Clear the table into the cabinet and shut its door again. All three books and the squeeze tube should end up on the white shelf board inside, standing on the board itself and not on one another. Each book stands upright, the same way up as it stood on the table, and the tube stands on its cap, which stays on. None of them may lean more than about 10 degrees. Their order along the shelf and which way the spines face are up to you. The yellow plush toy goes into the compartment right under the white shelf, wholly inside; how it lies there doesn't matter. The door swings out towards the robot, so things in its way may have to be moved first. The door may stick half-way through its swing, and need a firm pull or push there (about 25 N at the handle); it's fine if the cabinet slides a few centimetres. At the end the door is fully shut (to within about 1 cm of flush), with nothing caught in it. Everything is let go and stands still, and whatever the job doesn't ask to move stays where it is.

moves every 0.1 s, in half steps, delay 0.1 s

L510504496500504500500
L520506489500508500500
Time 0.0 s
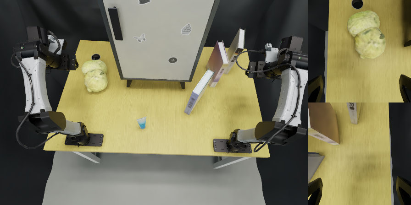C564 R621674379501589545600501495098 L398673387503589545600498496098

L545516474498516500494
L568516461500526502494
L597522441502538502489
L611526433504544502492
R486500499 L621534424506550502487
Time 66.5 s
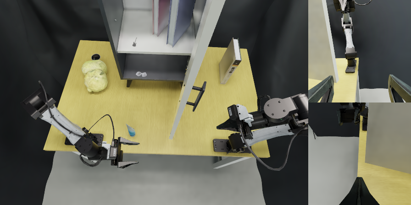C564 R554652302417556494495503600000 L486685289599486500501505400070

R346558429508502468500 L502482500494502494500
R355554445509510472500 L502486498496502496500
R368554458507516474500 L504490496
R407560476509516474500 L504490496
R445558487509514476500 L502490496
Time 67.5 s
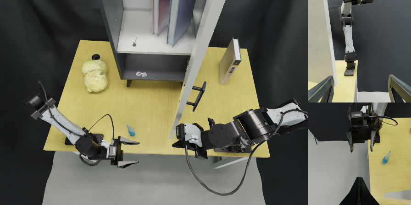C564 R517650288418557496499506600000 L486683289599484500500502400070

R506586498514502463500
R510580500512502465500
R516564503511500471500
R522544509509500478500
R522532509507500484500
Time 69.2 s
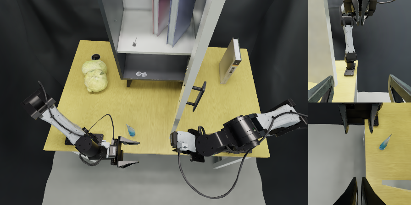C564 R519663288430571501500499600007 L486683289599483500500502400070

R614480575498518508513
R627482600498526506510
R620496626500540498515
R609508641500550492510
R597522648499558484514
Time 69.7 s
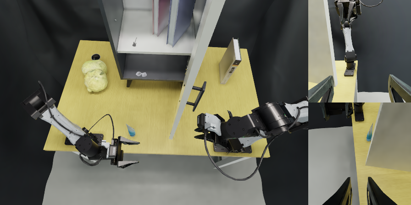C564 R540660304428568510516501599025 L486683289599483500500502400070

R593528646497560480510
R591528640493560480515
R586530630489558480510
R582528624487556483514
R578526622485554487509
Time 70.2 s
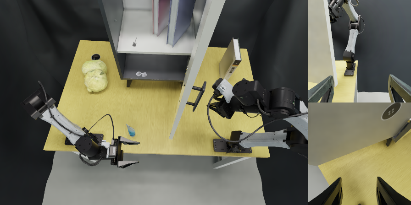C564 R560663339449575543565500576048 L486683289599483500500502400070

R572524623485550489514
R570520625488546495509
R568512625492540498509
R568502631498540502505
R569498637502536504500
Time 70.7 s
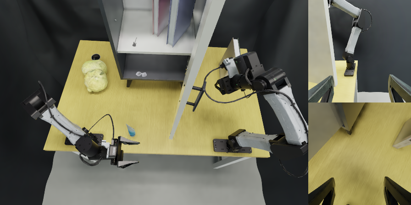C564 R578673367480586548592499540067 L486683289599483500500502400070

R573496639506536506500
R577498641510534506500
R579500642510532504500
R581502642512530503500
R583502644514530503500
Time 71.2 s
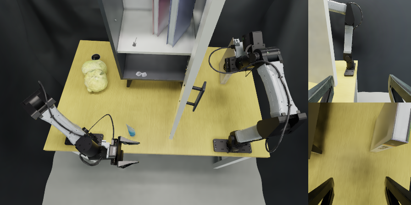C564 R596679394496588548599499510068 L486683289599483500500502400070

R576504627514526503500
R567504613514522503500
R546500580512516503500
R531498557512510501500
R516488531512506501500
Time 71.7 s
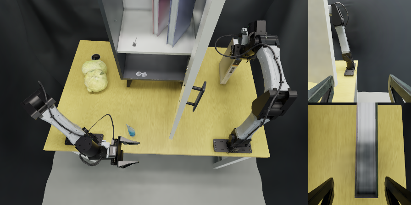C564 R609686415503587548600499494068 L486683289599483500500502400070

R511482520512504501500
R509482514510504502500
R508484510508502500500
R508486508506502500500
R508486506
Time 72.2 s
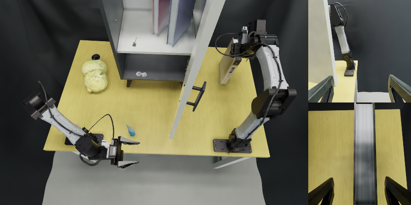C564 R610686418504586551600500493068 L486683289599483500500502400070

R508488506
R504488504
R502488504
R500490502
R500490502
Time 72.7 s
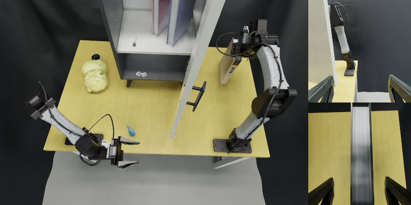C564 R611685418504585552600500492068 L486683289599484500500502400070

R500494500
hold
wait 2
R500506504
R500514508
R503534518500500500493
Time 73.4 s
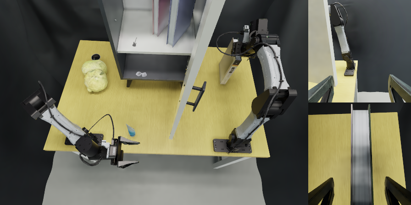C564 R611684419504585553600500492068 L486683289599484500500502400070

R503556526500500500493
R503578530498500500491
R506586534496500500494
R504574532498500500495
R503562528
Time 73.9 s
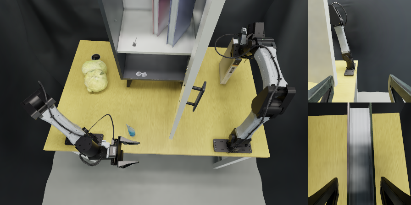C564 R612692423505584554600500491056 L486683289599484500500502400070

R501544516
R500532510
R500530506496498500460
R498532502494498500460
R498532498492498500465
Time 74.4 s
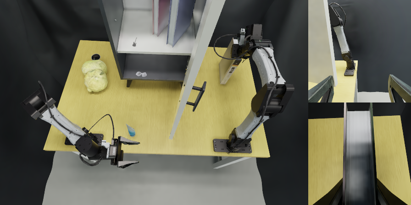C564 R612694426505583556600500491034 L486683289599484500500502400070

R496530498492498500469
R496530498492498500469
R496530498492498500469
R496530498494498500490
R496530498492498500490
R496530498492498500490
R496530498492498500490
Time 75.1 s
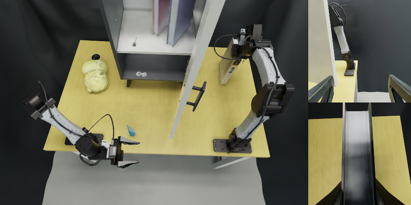C564 R612694426505582556600500491032 L486683289599484500500502400070

R496522498492498500490
R496514498492498500490
R498494498492498500490
R498476498492498500490
R496470496492498500490
R498464492
R497466488
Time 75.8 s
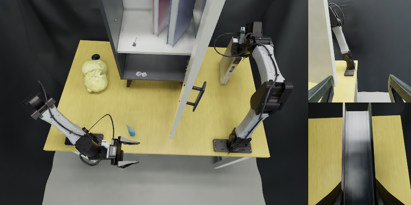C564 R613694427505584554600500491032 L486683289599484500500502400070

R497468484
R497468482
R497468482
R497468482
R497468482
R497470486
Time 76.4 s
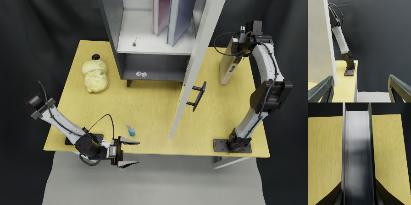C564 R612693427505585552600500491032 L486683289599484500500502400070

R498472494
R498474500508500500490
R498474504510500500490
R498476506510500500490
R498476506510500502490
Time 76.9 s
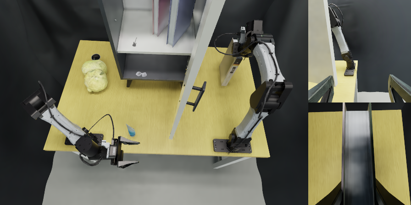C564 R612693425505587549600499492032 L486683289599484500500502400070

R498476506510500502490
R500476508510500500490
R500478510510500500490
R501480512510500500490
R501484514510500500490
R501488514508500500490
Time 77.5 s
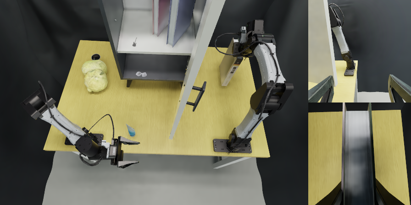C564 R612691424504586550600500492032 L486683289599484500500502400070

R501492514508500500490
R500494510
R500496508
hold
hold
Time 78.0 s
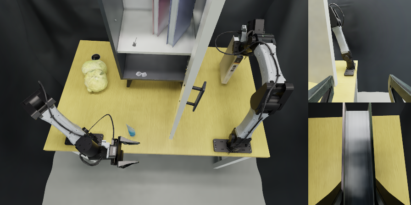C564 R612690426505584553600500492032 L486683289599484500500502400070

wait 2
R500508498
R500514498
R500526498
R500536498
R500538498
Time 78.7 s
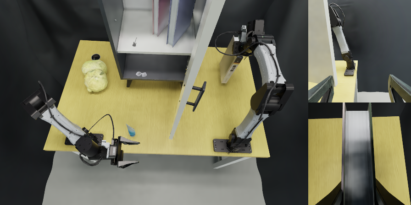C564 R612691426505584554600500492032 L486683289599484500500502400070

R500534500
R500520500
R500516500
R500514500498500500517
R500514498496500500517
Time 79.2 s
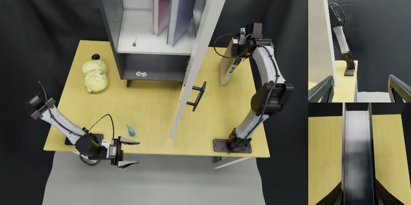C564 R612694426505584554600500492032 L486683289599484500500502400070

R500514496496500500516
R499536486484500501500
R499560482476500501500
R499562480476500501500
R499558482476500501500
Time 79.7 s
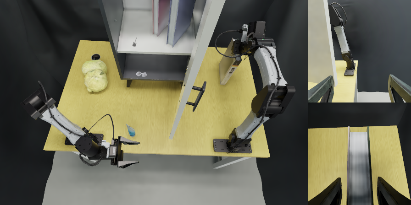C564 R612689428505579561600500492048 L486683289599484500500502400070

R499554484480500501500
R499546486486500501500
R500534490492500500500
R500524494
R500512500
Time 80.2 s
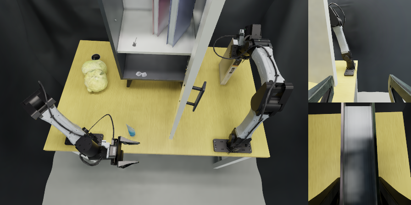C564 R612697426505585553600500492048 L486683289599484500500502400070

R500506502
R500502504
R500502504
R500502504
hold
hold
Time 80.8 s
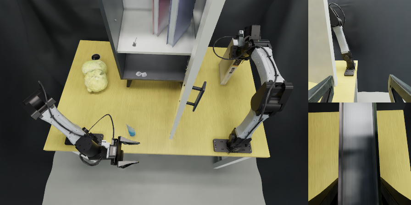C564 R612698425505585553600500492048 L486683289599484500500502400070

hold
hold
R498504496
R498504496
R498504496
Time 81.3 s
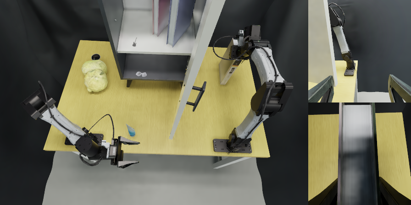C564 R613698426505584554600499492048 L486683289599484500500502400070

R498504496
R498504496498500502460
R498504496498500502460
R500510494496502500469
R502510496496502500469
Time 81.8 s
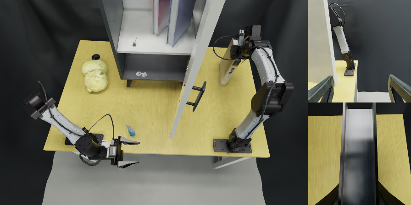C564 R612697426504583555600500493033 L486683289599484500500502400070

R502510496496502500469
R502510496
R502510496
R502510496
R502510496
R502502496
R500492496
R500474496
R500456498
R500448498
R498440496
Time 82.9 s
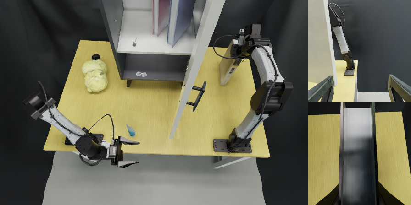C564 R613697426505585553600500491032 L486683289599484500500502400070

R498442494506498500490
R498444496508496500490
R498446502510496498490
R498444504512496497490
R498444506512496497490
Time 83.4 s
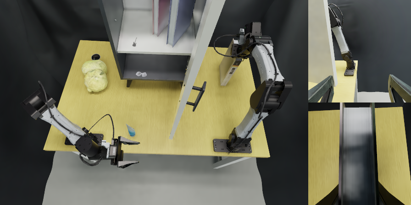C564 R613696425505587549600500490032 L486683289599484500500502400070

R498446506514496497490
R498448510516496497490
R501450518518498499490
R501452520520498499490
R501452524520498499490
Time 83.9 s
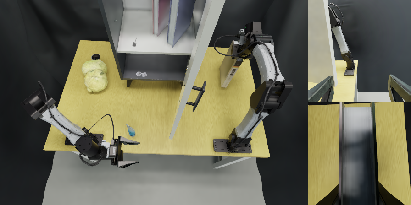C564 R612695423504589546600500491032 L486683289599484500500502400070

R501458524520498497490
R501462522518500499490
R501470518516500499490
R501476512512500499490
R500480506508500500490
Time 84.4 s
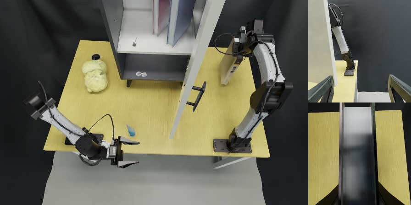C564 R612692425504586550600500492032 L486683289599484500500502400070

R500488502
R500494500
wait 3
R498498496
R494498490500498500490
R485492475500494500490
R476488461500490500490
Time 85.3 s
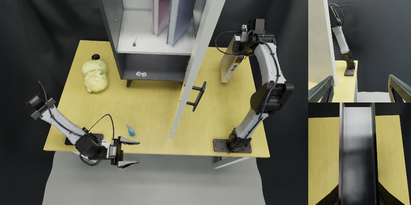C564 R612689425504584553600500492032 L486683289599484500500502400070

R463490438498484500490
R448496422494478500490
R436502407490472500490
R429504395488468501490
R429508387486466501490
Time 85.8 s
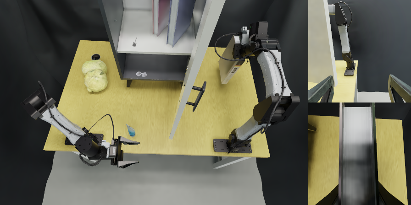C564 R605680414499581558600499503032 L486683289599484500500502400070

R430510381484466501490
R432514381484466499490
R432516383484464499490
R432520383482464499490
R434524383480462497490
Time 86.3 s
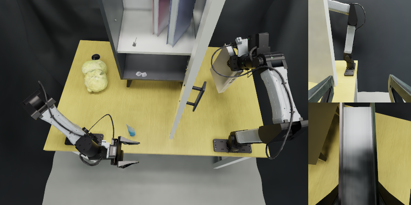C564 R591672391486580559597498525032 L486683289599484500500502400070

R436528383480460497490
R438530383480460495490
R440530381478458495490
R442530383478456493490
R446530384480454491490
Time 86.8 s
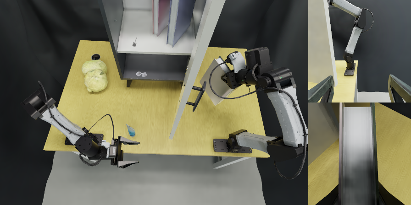C564 R578667368470579554586498551032 L486683289599484500500502400070

R448530384480454491490
R452526382481450489490
R456524384483450487490
R461520386483448487490
R465514388485448487490
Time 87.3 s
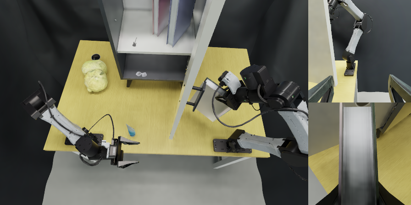C564 R567666342452580537559499580032 L486683289599484500500502400070

R467510391489448486490
R465510392491448484490
R459512396493452484490
R453512400495456482490
R440510411497464484490
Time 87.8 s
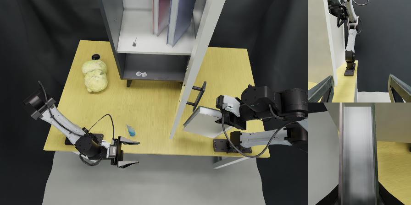C564 R560662315440579509516501599032 L486683289599484500500502400070

R422512418501472482490
R402516427503484482490
R389514433503492486490
R375510444504502490490
R365510450504508494490
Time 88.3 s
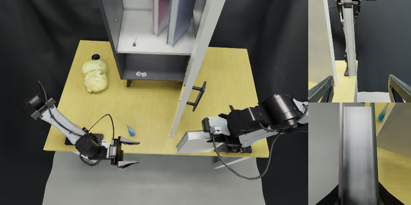C564 R546660297445583494492502600032 L486683289599484500500502400070

R372508462504514498490
R378512470506516498490
R397520479506516494490
R411526486506516492490
R436530493506514492490
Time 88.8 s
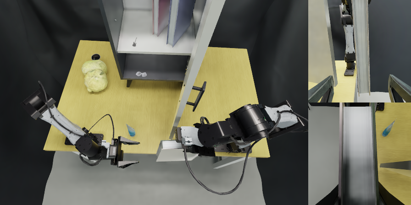C564 R525658289443582495495503600032 L486683289599484500500502400070

R454530498508512492490
R470530501508510492490
R476530501508508492490
R482534501508506490490
R482536501508506490490
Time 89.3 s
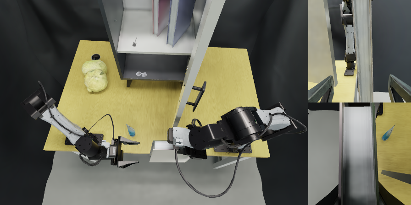C564 R520657288442582496498503600032 L486683289599484500500502400070

R482534501508506490490
R482534501508506490490
R484532501508504490490
R490524502506504492490
R498512504504502496490
R504504504
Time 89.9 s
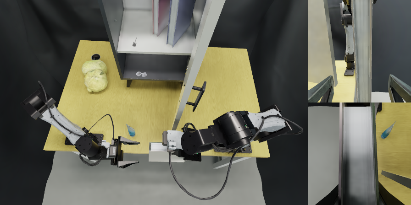C564 R517661288446584500500500600032 L486683289599484500500502400070

R504502504
R504502502
R506502502
R504502502
R504502502
R504502502
R504502502
R504500502
R504498502
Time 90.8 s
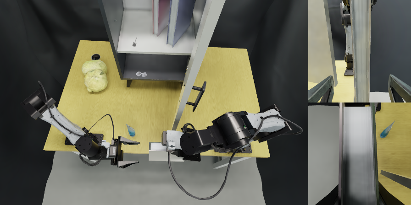C564 R517662288446584501501500600032 L486683289599484500500502400070

R504496502
R504496500
R504496500 L514502499
R502496502 L528502499
R502496500 L564502497500500498495
R502496500 L590490492496504494495
L607476487492506490491
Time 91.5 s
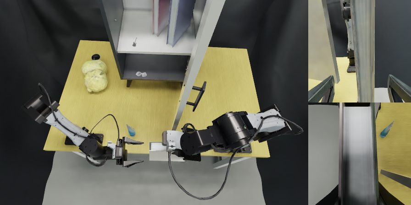C564 R517662288446584501501500600032 L493688290599488503504506400068

L609468483489510488494
L585464482489510486495
L561468483491510488500
L529474485493510488500
L513476487494508490500
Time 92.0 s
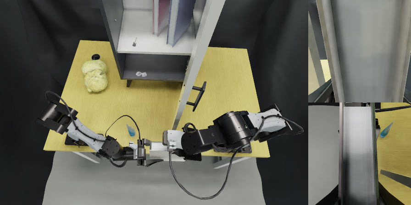C564 R518661288446584501501500600032 L511688290599488503503504400059

L508478490494506492460
L506478492494504492460
L506478494496504492461
L506478498494500492470
L506478498496500492470
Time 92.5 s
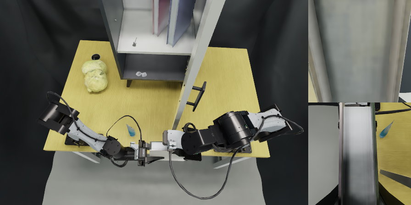C564 R518661288446584501501499600032 L512688289599487500501504400031

L504478498496500492470
R496502498 L502480498496500492490
R494502498 L500480500498500494490
R494502498 L498480500498500494490
R494502498 L498482500498500494490
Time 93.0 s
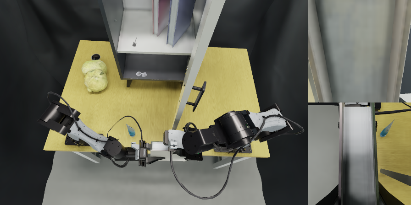C564 R518661288446584501500500600032 L512687288599487500501503400031

R494502498 L498482500498500494490
R494502498 L498482500498500494490
R494502498 L498482500498500494490
R494502498 L498482500498500494490
R494502498 L498482500498500494490
R494502498 L498482500498500494490
R494502498 L498482500498500494490
R494502498 L498484500498500494490
R494502500 L498484500498500494490
R494502498 L498484500498500494490
R494502498 L500484500498500494490
R494502498 L500484500498500494490
R494500500 L500484500498500494490
R494502500 L500484500
R494502500 L500484500
R494502500 L500486500
R494500500 L500486500
R496502498500500500535 L500486500
R496500498500500500535 L500486500
R500504500500500498529 L498488500
R524520507503500484500 L494504502
R536532508505498478500 L494510502
R538532506505498478500 L494510502
